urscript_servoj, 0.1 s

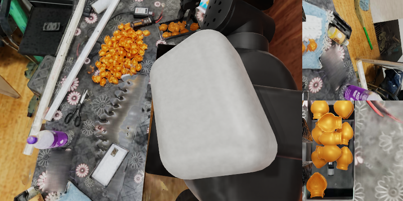R joints -27 -114 91 -98 -155 22 -11, 68 -621 93, 0 0 -100, -92 -40 0, 30. L joints 12 15 46 -131 -18 54 -81, 377 441 252, 75 -33 -57, -39 -92 1, 92. Camera 161 42 900, 3 -23 -97, -99 -14 0
servoj([-0.4774, -1.9813, 1.5951, -1.7159, -2.7111, 0.3835, -0.1995]) # right
rq_move(173) # right
servoj([0.2041, 0.2583, 0.7969, -2.2898, -0.3111, 0.9356, -1.4209]) # left
rq_move(0) # left

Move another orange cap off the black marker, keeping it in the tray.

servoj([-0.4761, -1.9672, 1.6024, -1.7075, -2.7103, 0.3735, -0.1955]) # right
rq_move(171) # right
